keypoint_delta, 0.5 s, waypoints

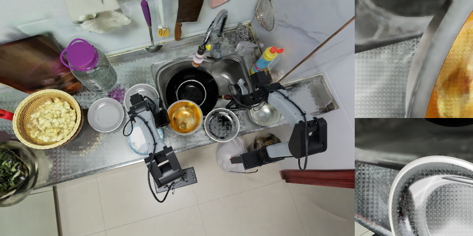R 257 970 290, -69 72 -10, 71 70 8, 15. L -43 958 214, 52 85 10, 82 -52 22, 5. Camera 1085, 0 97 23, 100 0 0

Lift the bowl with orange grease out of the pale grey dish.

R319538476499479443491484454 L334502371455503572472498559
